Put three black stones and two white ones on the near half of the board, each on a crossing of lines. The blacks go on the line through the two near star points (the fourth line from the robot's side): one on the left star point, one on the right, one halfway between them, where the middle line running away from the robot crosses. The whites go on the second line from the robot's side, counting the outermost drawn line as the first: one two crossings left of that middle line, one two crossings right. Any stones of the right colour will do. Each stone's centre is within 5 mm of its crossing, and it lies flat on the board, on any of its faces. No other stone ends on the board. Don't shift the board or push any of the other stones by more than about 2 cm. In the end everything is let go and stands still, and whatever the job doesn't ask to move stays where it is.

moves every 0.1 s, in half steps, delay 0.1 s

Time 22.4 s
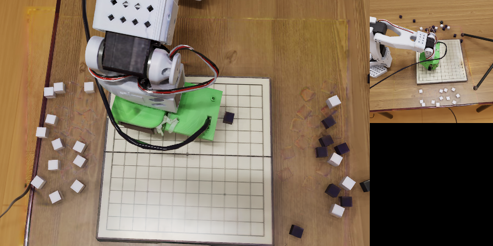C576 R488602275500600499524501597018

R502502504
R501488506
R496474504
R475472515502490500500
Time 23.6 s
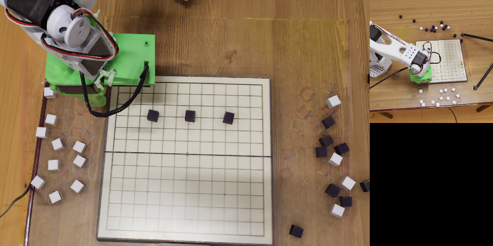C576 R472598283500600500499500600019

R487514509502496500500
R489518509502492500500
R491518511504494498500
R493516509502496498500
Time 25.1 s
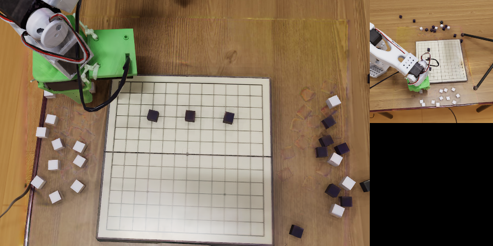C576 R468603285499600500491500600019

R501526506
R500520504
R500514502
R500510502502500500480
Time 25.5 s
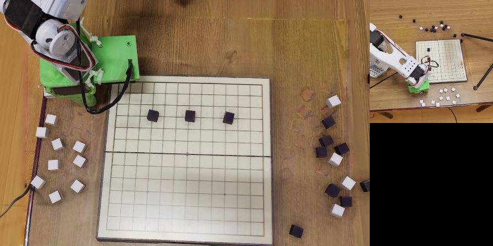C576 R468606285499600500491500600019

R500510504502500500480
R505508506504500498490
R503504506504500498491
R505492506504500498491
R505476506
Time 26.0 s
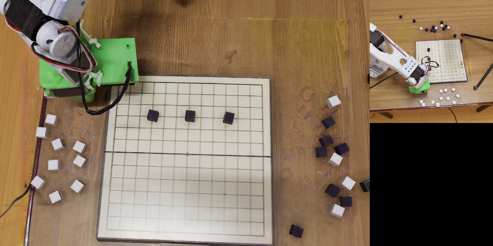C576 R468606285499600499491501600010

R514458501
R525444491
R545456487
R561472484
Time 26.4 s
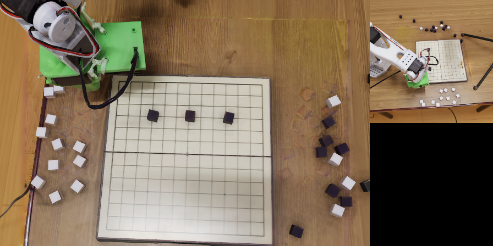C576 R473598285500600501491499600010

R559482488
R554498493
R550508493
R544510494
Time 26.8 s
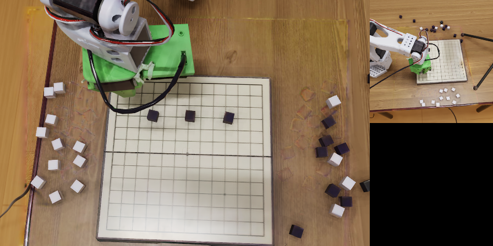C576 R485597283501600503491498600010

R533506493
R522510496498498500491
R516514498
R512514501
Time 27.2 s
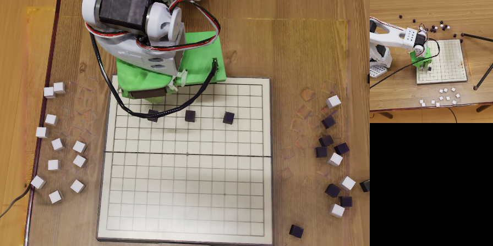C576 R490599282501600502490498599010

R510512499502498500491
R510512499
R510510499
R504504502500502500491
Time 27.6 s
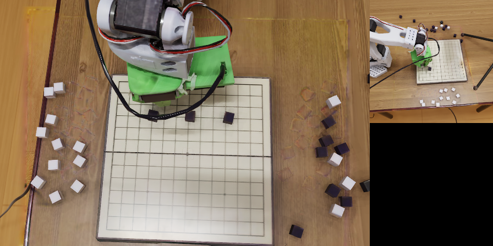C576 R491600282500600501489499599010

R496498498498504500491
R496498498
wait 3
R498506502
R494514503
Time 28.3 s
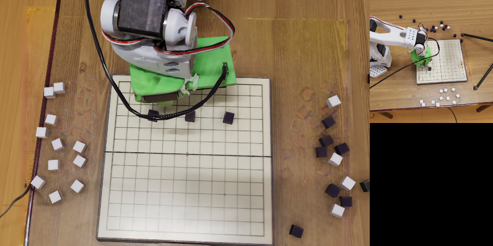C576 R491601282500600501489500599010

R494514505
R496510504
R498508504502502500514
R498504502502502500511
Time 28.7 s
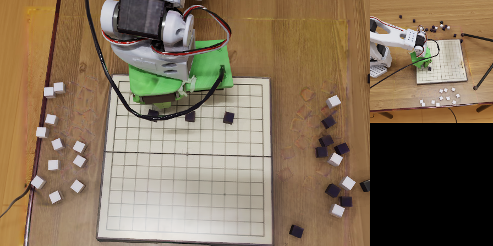C576 R491602282500600499490501600011

R498502504502500500508
R500500504
R505488506
R506474503
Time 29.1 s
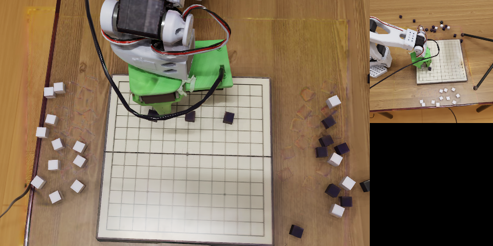C576 R491602282500600501490499600018

R528472501500494500500
R552472495496486500500
R566482497498482500500
R572490495498482500500
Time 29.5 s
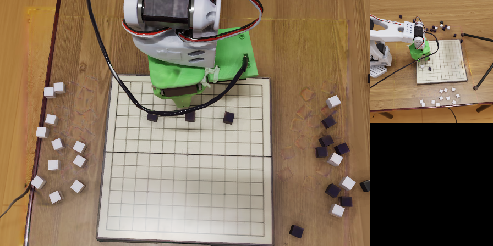C576 R499598282500600501485499599019

R564494498500484500500
R564498498500484500500
R568500499502484500500
R574500501502484500500
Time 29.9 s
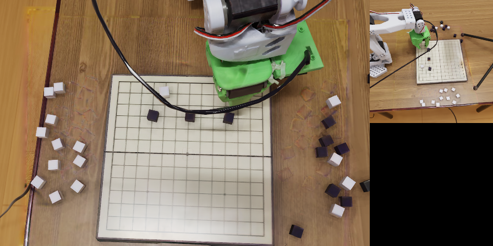C576 R513596281501600499475502597019

R545502504502490500500
R542502502502490502500
R562500498502488500500
R573502503502482502500
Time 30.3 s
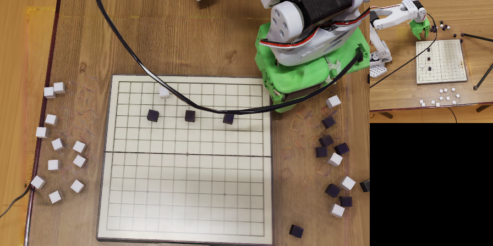C576 R525596280502600499468502595019

R543502504502490502500
R536508502502490502500
R542510500500488500500
R540512502502488502500
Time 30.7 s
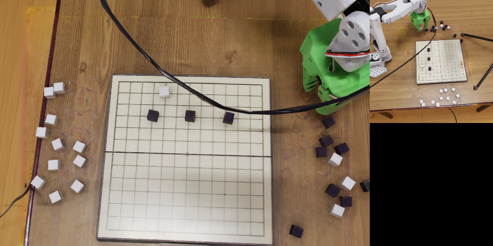C576 R534597280502600499460501592019

R532508501502490502500
R524510504500490500500
R517514504500490500500
R514514503500490500500
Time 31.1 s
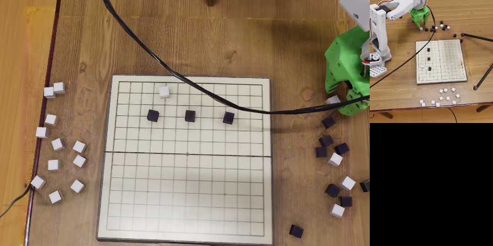C576 R539599280501600501455500589019

R514514503500488500500
R514512501500488500500
R512508501500490500500
R504502500500496500500
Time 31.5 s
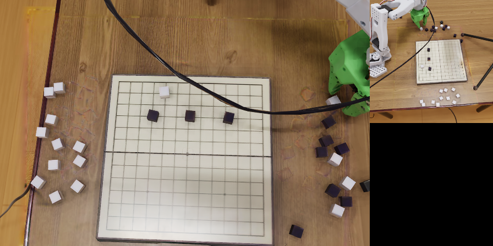C576 R541601281500600501451499587019

R496500498
R496502500
hold
hold
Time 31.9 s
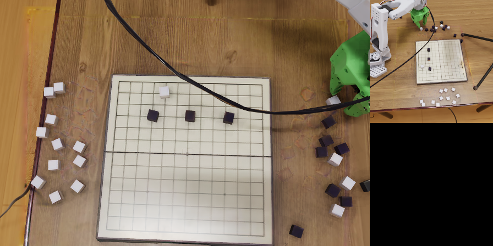C576 R541602281500600501451499587019

hold
hold
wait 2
R498512504
R499524508
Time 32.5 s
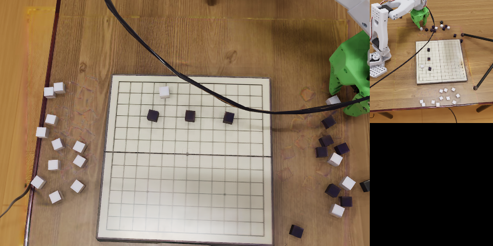C576 R541603281500600501450499587019

R499526506
R500520502
R502514502
R498514504
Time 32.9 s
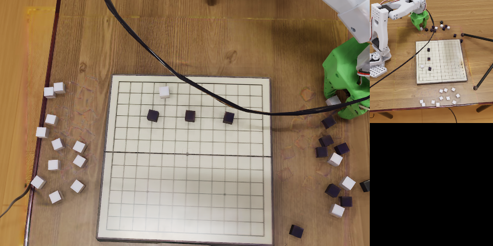C576 R541606281502600500450501587019

R498510502502500502481
R498508502502500504481
R498506504504500504491
R498506504504500504491
